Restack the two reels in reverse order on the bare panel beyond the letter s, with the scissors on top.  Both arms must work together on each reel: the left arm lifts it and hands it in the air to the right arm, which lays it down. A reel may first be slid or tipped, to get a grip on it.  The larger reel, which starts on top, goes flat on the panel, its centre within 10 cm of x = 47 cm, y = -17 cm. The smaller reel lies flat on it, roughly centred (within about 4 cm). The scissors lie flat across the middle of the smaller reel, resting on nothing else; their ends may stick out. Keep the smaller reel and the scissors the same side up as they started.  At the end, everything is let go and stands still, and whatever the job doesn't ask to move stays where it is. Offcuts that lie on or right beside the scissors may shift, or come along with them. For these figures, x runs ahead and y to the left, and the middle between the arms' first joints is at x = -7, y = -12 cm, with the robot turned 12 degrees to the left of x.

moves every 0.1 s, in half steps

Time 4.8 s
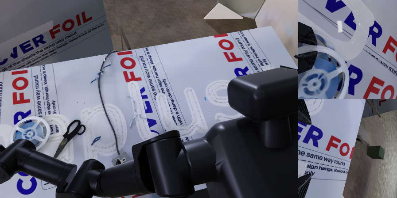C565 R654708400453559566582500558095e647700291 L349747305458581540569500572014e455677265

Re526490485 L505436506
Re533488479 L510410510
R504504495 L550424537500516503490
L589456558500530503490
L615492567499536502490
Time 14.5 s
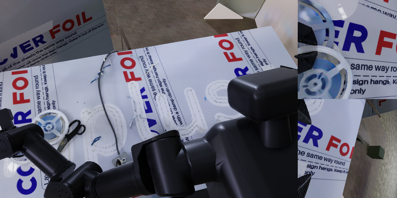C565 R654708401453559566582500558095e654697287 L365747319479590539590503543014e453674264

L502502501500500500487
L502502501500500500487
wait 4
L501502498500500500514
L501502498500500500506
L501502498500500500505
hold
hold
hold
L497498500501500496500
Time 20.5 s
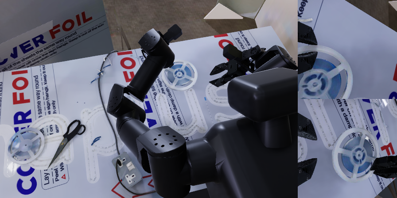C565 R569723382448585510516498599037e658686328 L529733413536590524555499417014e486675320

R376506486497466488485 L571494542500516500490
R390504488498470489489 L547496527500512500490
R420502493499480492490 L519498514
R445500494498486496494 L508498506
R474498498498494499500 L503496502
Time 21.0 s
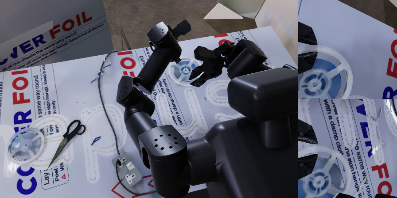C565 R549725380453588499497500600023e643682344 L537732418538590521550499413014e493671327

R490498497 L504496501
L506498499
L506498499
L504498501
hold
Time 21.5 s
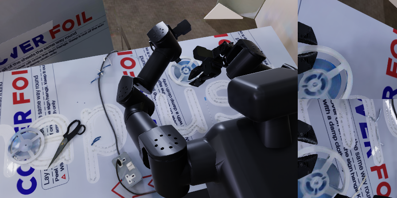C565 R549725379453588498497500600022e642682344 L537732418538590521550499413014e493671327

hold
L504498501
L504498501
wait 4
R499510502
R497520500503500500500
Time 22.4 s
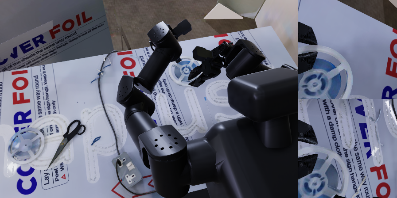C565 R548726379453588499496500600022e642682344 L538732418538590521549499413014e493671327

R498528499
R499528494
R501524498
R502520501
R502512501
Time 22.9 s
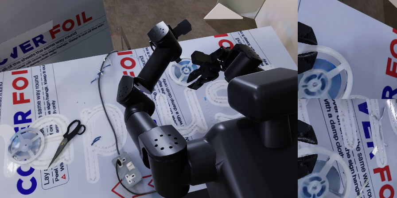C565 R548731379453588499496499600022e642684341 L538732418538590521549499413014e493671327

R502506501e497512488
Re497510488
hold
R502502501500500500478
R500502503500500500478
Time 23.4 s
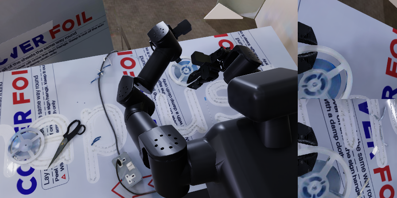C565 R548732379453588499496499600016e641686340 L538732418538590521549499413014e493671327

R502502501500500500485
R502502501500502500486
R502502501500502500486
R502502501500500500486
hold
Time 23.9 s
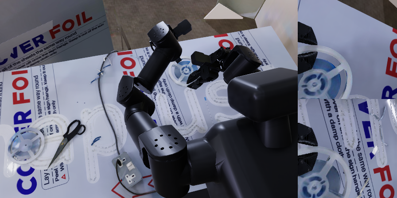C565 R548732379453588499496499600014e641686340 L538732418538590521549499413014e493671327

hold
hold
hold
L498500499500500500514
L498500499500500500506
hold
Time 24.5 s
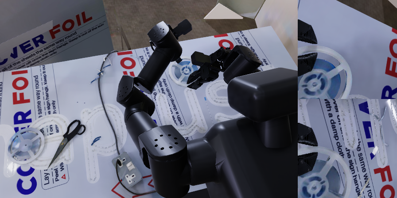C565 R548732379453588499496499600014e641686340 L538732418538590521549500413021e493671327

hold
hold
hold
L500486500
L500470500
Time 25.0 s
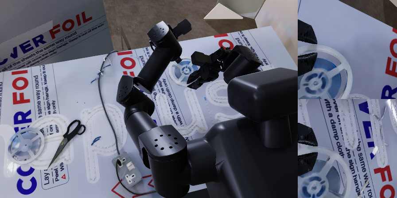C565 R548732379453588499496499600014e642686340 L538730418538590520550499413020e491671326

R510504510500502500490 L472462484502494501500
R520508517 L443466466502486501500
R544520538500506500490 L413486443502480501500
R564530552498510499490 L398500430503478500500
R583540566498512499490 L389510421500476500500
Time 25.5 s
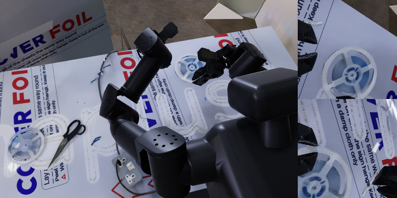C565 R557736388453588501500499600014e647686337 L519725405534590527562500422020e478675315

R588544573498512499490e535504476 L388512422500474500500
R579546561498512499490e524504478 L390510424501476498500
R560544544497510500490 L388510422501474498500
R530542520 L387510421500474500500
R514542508 L389512421500474500500
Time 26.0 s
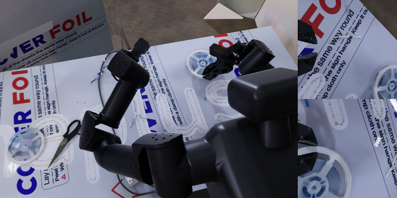C565 R571746400453588504507499600014e652687333 L491727386528590534578500437020e464680291

R501532496 L387512421500474500500
R498524496 L388512420500474500500
R497512498 L386512418500474500500
R495506496 L386512418500474500500
R494502498 L383512419500474500500
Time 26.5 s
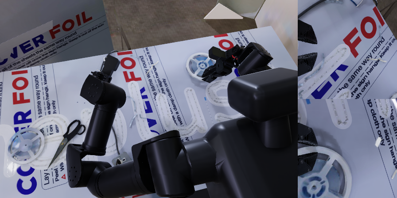C565 R572750399453588504507500600014e651688332 L463729367520589540590500456020e459681268

R496500499 L386512418500474500500
L385512417500468500500
L386512416498464499500
L386512418500458500500
L386512418500452500500e532520464
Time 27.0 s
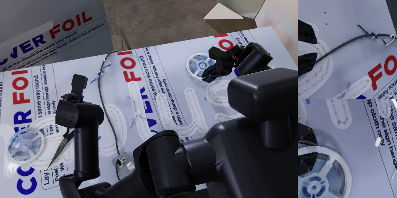C565 R572750399453588504507500600014e651688332 L437731350509589545598500481020e462682252

L386512418500450500500
L389512421501450498500
L385510420500450500500
L385510420500450500500
L387508421502450501500
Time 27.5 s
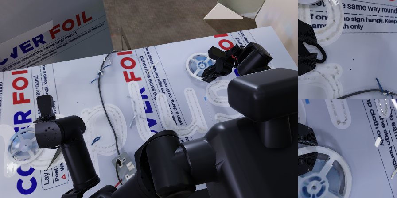C565 R571750399453588504507500600014e651688332 L409734329489589543597500524020e467685248

L387506424503448500500
L387506424503448500500
L387506424503450500500
L390508424503450500500
L389506425503450500500e476490562
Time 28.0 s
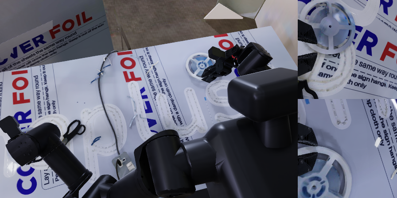C565 R571750399453588504507500600014e651688332 L377736306468589533574501567020e464685257

L387504427503450500500e468480571
L390506434504450498500
L402510440503456500500
L420514451506462499500
L456526475504478498500
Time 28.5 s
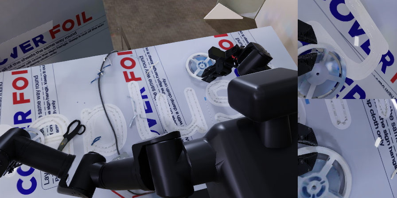C565 R571750399453588504507500600014e651688332 L353739290458589520544501590020e456677271

L484530495504492498500
L499522504
L503510502
hold
hold
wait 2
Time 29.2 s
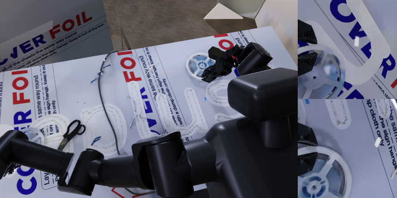C565 R571750399453588504507500600014e651688332 L352742290458589520542500591020e455676273

hold
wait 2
R500500500500500500514 L499512502
R500500500500500500506 L498522499
R500490500 L503532500
R501480498 L501532498
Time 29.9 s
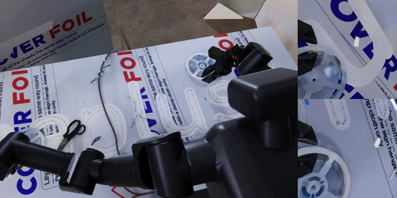C565 R571749399453588503507500600020e651687332 L351747290458588520542500591020e455676273

R502460501 L503526500
R505448504 L503518500
R504452505 L502510501
R504466505 L502506501
R505486504 L503506500
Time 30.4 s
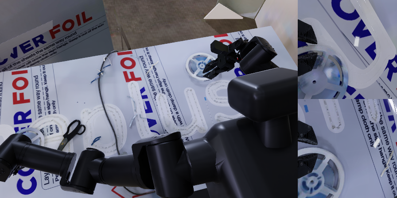C565 R571739399452588503507500600020e652685335 L351749290458588520542500591020e455676273

R505496504 L503506500
R504500501 L503506500500500500480
R504500501 L503506500498500499480
R506502502 L506506499498500499487
R506502502 L506506499498500499488
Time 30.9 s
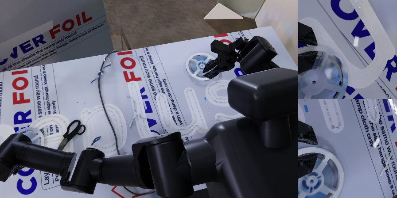C565 R571739399452588503507500600020e652685335 L351749290457588520542500591013e455676274

R506502502 L506506499500500497488
R506502502 L505508496
R506502502 L505508496
R504502501 L507506498
L507506498
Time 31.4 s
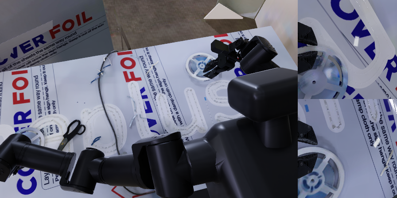C565 R571739399453588503507500600020e652685335 L351749290457588520542499591013e455676274

L506508499
L504508498
L504506498
L507506498
L507506498
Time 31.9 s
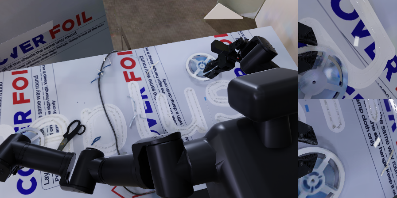C565 R571739399453588504507500600020e653685335 L351749290458588520542499591013e455676274

L506508499
L506508499
L506506499
L506506499
L506506499
L506492499
L506476499
L506436502
L506402505
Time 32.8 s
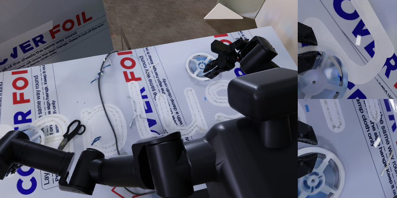C565 R571739399453588503507500600020e653685335 L354742290460589521542498591013e456677272

L539416531498524506490
L579448558498546503490
L611492565494554501490
L611500565493554502490
L616508568494554501490
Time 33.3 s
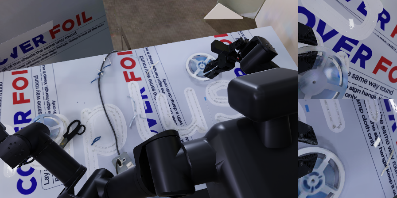C565 R571739399453588503507500600020e653685335 L375732307469588535573499568013e463684259

L617504571497554500490e540528460
L618504572497554500490e535524469
L619506575497554500490
L616504576499554502490
L619504575498554499490
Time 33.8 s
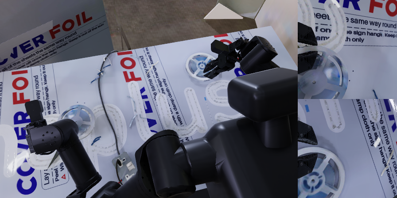C565 R571739399453588503507500600020e653685335 L404732326487588545596500527013e469688251

L621504575498552499490
L619502575499554502490
L619502575497554500490
L617502574497554500490
L616500578500554500490
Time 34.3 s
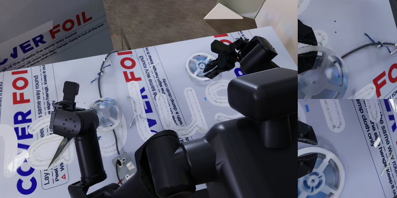C565 R571739399453588504507500600020e653685335 L433732346509589546598500481013e468688252

L619500578500554500490
L617498577500546500490
L616498578500538500490
L618498579500534500490
L618496579500534500490
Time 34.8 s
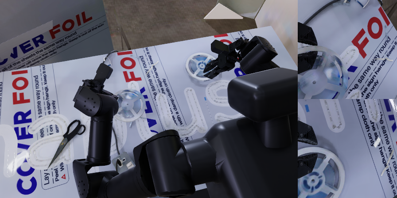C565 R571739399453588504507500600020e653685335 L462732365525588540585500447013e466687264

L616496578500534500490
L615498577499534502490
L618498579500534500490
L618496579500534500490
L616496578500534500490
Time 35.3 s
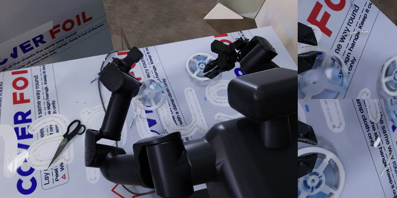C565 R571739399453588504507500600020e653685335 L488732382534588532569500427013e468687284

L617496581500534500490
R500486500 L615496580500532500490
R500474500 L616496578499532502490e542472601
R479458485501490498500 L615496577499534502490e548464600
R459452468501480498500 L611494579500534503490
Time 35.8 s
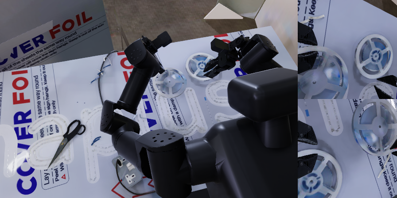C565 R569734396454589501503500600020e652683337 L521731404543588519542499409013e481682310

R430454446502470501500 L601496572502528501490
R415462433502464501500 L591496565500526500490
R415468430500464500500 L561498545499518502490
R425470440502468501500 L537498530500510503490
R447476461502478501500 L515502513
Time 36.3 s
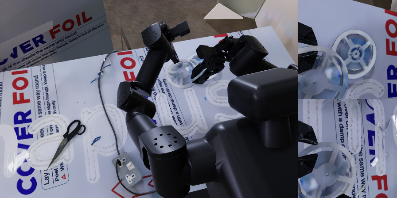C565 R552726381455589489476500597020e646681344 L538731416545588512526500403013e493674325

R463484473500486503500 L506502502e491482508
R481490489500494500500 Le486486505
R491496496 L490502500
R496496499 L496502499
L496502499
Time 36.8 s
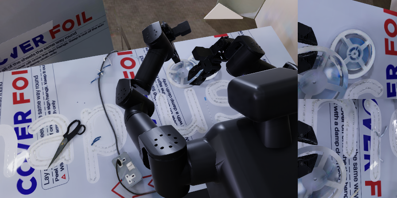C565 R548725379456589487472500596020e643680345 L538731416545588512526500403013e492672326

L496502499
L496502499
L497504498
L497504498
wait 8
R500512500
R498522499
R498530496
R499530494
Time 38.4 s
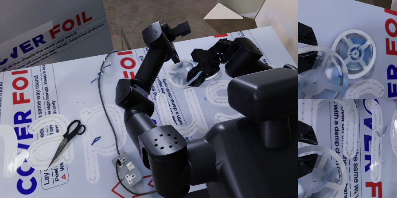C565 R548727379455589487472500596020e643681344 L538731416545589512526500403013e492672326

R501526496
R501522498
R500512500
R500506500
hold
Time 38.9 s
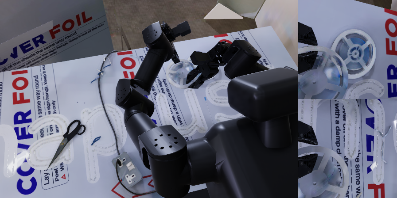C565 R548731378456589487472500596020e643683343 L538731416545589512526500403013e492672326

hold
R500504500500500500480
R500504500500500500480
R500502500500500500486
R500502500500500500487
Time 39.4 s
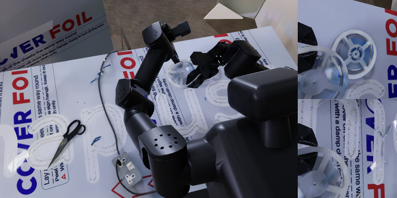C565 R548732378456589487472500596013e643683343 L538731416544589512526500403013e492672326

R500502500500500500487
R502502501500500500487
hold
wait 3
L502498501498502499514
L502498501498502499507
